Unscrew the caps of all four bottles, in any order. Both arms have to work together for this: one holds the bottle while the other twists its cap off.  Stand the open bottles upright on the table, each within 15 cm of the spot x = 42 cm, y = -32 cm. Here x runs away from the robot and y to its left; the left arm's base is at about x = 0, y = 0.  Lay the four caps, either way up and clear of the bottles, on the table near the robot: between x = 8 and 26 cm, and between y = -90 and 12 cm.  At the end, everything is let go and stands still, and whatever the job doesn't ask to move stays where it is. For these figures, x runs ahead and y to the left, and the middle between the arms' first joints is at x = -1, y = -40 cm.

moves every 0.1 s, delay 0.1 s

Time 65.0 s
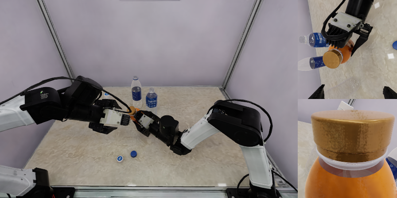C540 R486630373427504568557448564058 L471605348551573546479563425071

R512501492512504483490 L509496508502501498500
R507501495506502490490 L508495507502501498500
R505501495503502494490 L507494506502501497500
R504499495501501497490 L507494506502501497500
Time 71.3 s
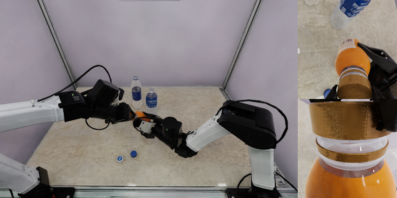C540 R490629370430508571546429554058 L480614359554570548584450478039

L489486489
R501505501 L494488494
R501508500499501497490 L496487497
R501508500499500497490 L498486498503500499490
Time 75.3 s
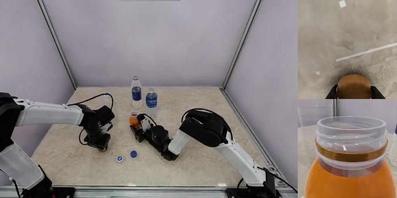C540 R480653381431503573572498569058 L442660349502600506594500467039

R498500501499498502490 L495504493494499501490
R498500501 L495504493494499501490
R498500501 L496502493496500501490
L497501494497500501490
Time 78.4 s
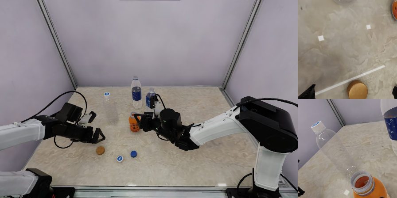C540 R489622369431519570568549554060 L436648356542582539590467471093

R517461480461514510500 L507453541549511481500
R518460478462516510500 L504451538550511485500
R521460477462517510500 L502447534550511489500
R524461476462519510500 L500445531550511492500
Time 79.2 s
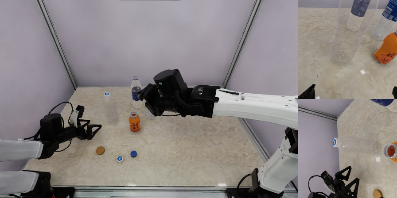C540 R492592361438545565554584493060 L432639371561535571579474444093

R528484480477516504500 L498451510536505503500
R523494484483512501500 L499457506530504503500
R517504489490508498500 L500465502523504503500
R512508493495505497500 L500473500517503502500
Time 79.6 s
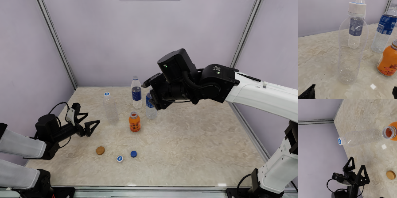C540 R498580355442553562539584463060 L431631374564515575577491436093

R508507495498503496500 L500481499512502501500
R506504496500502497500 L501484499510501501500
R506503496500501497500 L500487499508501501500
R505501497501501497500 L500488499507501501500
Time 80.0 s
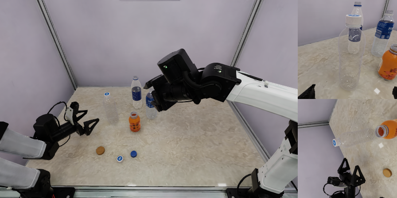C540 R499582355444557561539582459060 L431628375565511575576495435093

R504501497 L500489499507501501500
R504499499 L500491500505501501500
R503498500 L500493500504500501500
R502497500 L500496500
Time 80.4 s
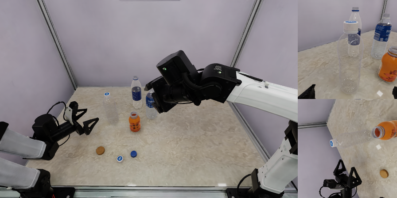C540 R500583354446558561541581459060 L431626374566507575575499434093

R501497500 L499497500
R501497500 L500498500
R500497500
R500497500
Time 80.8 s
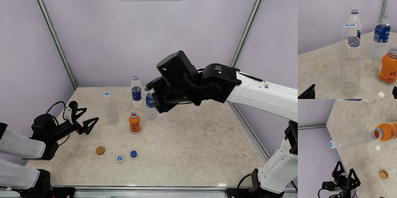C540 R500583354447558562541581459059 L431625374566506575575501434093

R500497500 L499502501
R500497500 L499502501
R500497500 L499502501
R500497499
R500497499
R500497500
R500497500 L502504504498500500500
R500498500 L504507506
R500498500 L510514515497502500500
L516518523498503500500
L522517531501504500500
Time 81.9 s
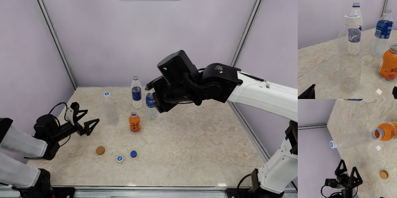C540 R500582354447558562541582459059 L432630376566511574575497434093

L524513535506504500500
L528506539509502500500
L532503542510501499500
L532496539510500499500
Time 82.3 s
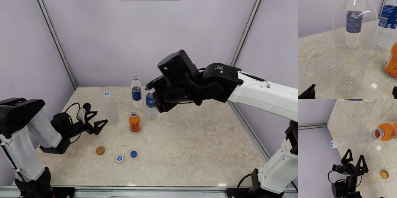C540 R500582354447558562541582459059 L439641385569515571572495431093

L529494535509499499500
L519493525506498498500
L514494519504498498500
L508495511503499498500
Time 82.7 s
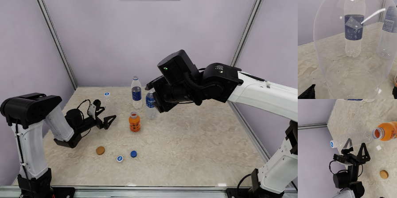C540 R500582354446558562541582459059 L447642394569511571572500430093

L506495507
L506495505
L506494504
L506494504
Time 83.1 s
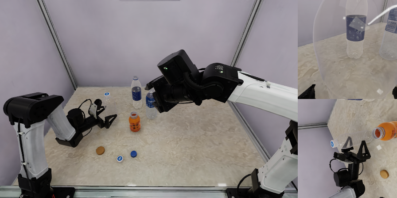C540 R500582354446557562540582459059 L447642395569510572572500431093

L505495503
L503497502
hold
hold
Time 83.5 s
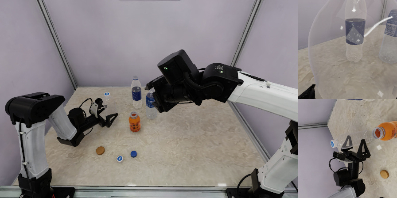C540 R500582354446557562540582459059 L449641396569508572572500431093

hold
hold
hold
L500500500500500501460
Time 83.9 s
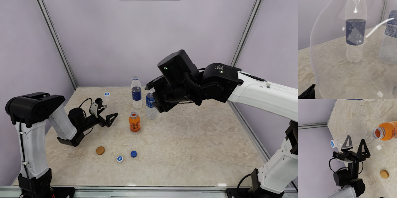C540 R500582354446557562540582459059 L449640396569508572572500431093

L500500500500500501460
L500500500500500501470
L500500500500500501490
L500500500500500501491
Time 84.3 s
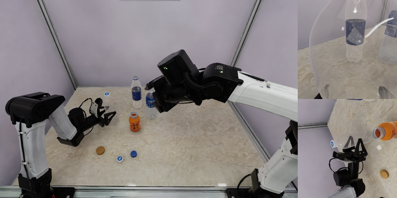C540 R500582354446557562540582459059 L449640396569508572572500431059

L500500500499500500492
R499501501 L501494500
R498501502 L501488500500500501490
R495502505 L507472498505501506490
R493502507 L513457497511502511490
R488504511 L527447493523504522490
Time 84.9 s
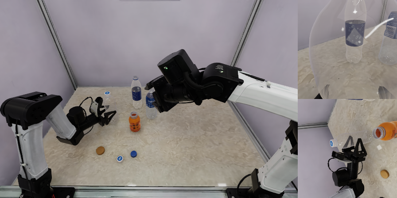C540 R500581354446557562540582460059 L450637396569509572572502430059

R485509515 L537447491531505532490
R484514518 L542456488535504539490
R486515518 L541464487537503543490
R488512515 L532472490534500540490
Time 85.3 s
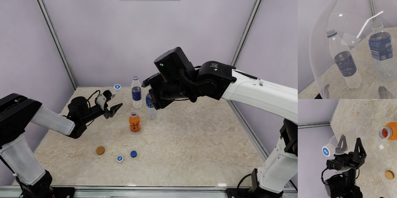C540 R497581357445556562540583460059 L463617392574503568561540432059

R490509513 L525476493531499537490
R492507510 L515485497523497529490
R493508509 L508491499517497522490
R494509507 L501496501510497514490
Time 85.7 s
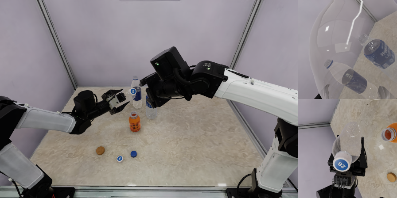C540 R495582359445556562540583460059 L473609388574505567542575448059

R496509506 L498498501506498508490
R497509506 L497495501504498504490
R497509505 L498492501503499501490
R497509505 L498491500
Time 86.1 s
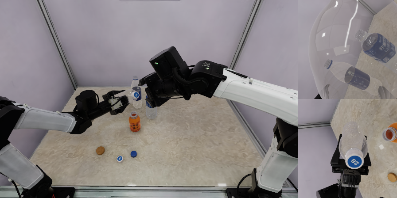C540 R494582360445556561540583460059 L473611388573509568535581452059

R497508505 L499490500
R498505503 L499490500
R499501502 L499492500
R501499500 L499497500
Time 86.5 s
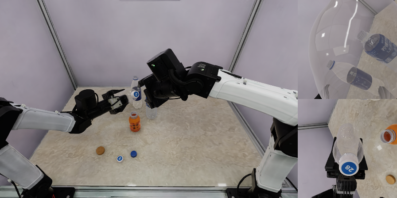C540 R493585361446558561541582459059 L473609388572508569535581454059

R501498500 L499500500
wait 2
R498502502
R495505505
R490511512
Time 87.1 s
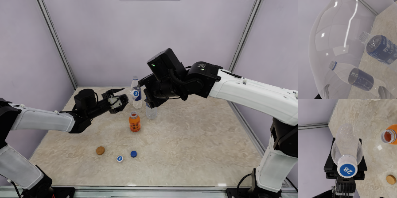C540 R493584361446557561541582459059 L473608388572507569535582454059

R485517517
R481522521
R479522521
R482516517
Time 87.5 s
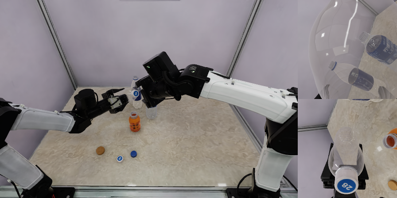C540 R490589366447558561541581459059 L473608388572507569535582454059

R485509513
R490503507
R494498503
R496498501
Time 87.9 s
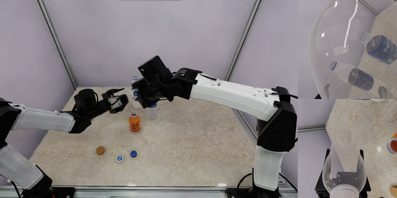C540 R486593370447558561541581459059 L473608388572507569535582454059

R498499500
R498500500
R498501500
hold
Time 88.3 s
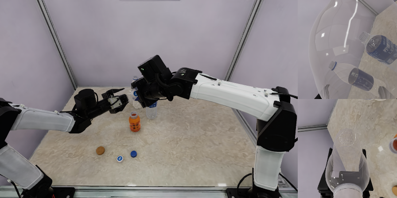C540 R486593371446557561541582459059 L473608388572507569535582454059

R498501500
hold
hold
R500501500500500500460
R500500499500500500460
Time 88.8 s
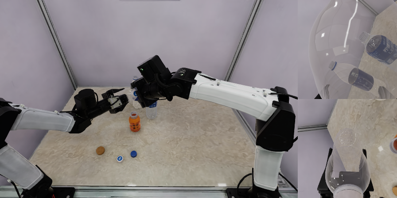C540 R485593371446558561541582459053 L473608388572507569535582454059

R500500499500500500473
R500500499500500500490
R500500500500500500490
R500500500500500500491
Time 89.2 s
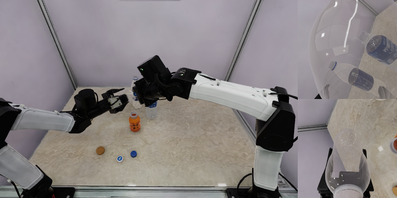C540 R485593371446557561541582459029 L473608388572507569536582454059

R500500499512487487490
R500500499524475473490
R501500499535464461490
R501500499541458455490
R501500499544455452490
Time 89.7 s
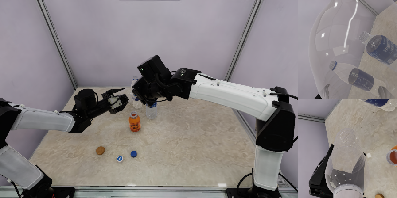C540 R485593371446557561559578479029 L473608388572507569536582454059

R501500499545454450490
R501500499545454449490
R502500498546453449490
R502500498546453449490
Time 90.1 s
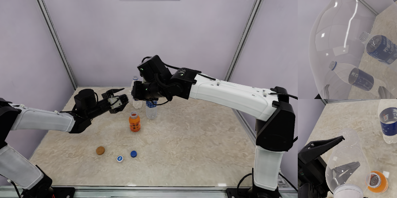C540 R485593371445558561584536542029 L473608388572507569536582455059

R502500499546453448490
R504498496534466462490
R505496494522478475490
R510492490511489487490 L502498499
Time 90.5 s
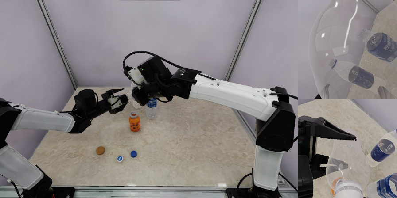C540 R486593371445558560565484574029 L472609389571508570536582455059

R515488487506495493490 L503498499
R517486485503498496490 L503498499
R519484484 L502498499
R517485487 L500498501
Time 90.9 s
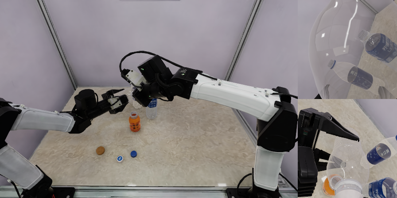C540 R486593370446559560555471578029 L473609388572508569535582454059

R514489490 L500498501
R512494492 L500498502
R510498492 L500498501
R510498492 L499499502
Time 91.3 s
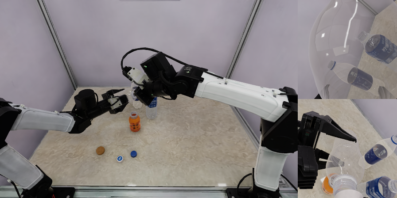C540 R488589368445558561555471578029 L473609388572507568535582454059

R510498493 L499499502
R509496493
R506495496
R503496499
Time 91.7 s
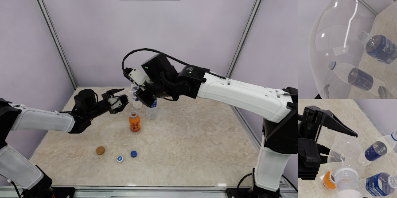C540 R490589366446559561555470578029 L473608388572507569535582454059

hold
R500503501
R499503501
R499503501
R499503501
R499503501
R499502501
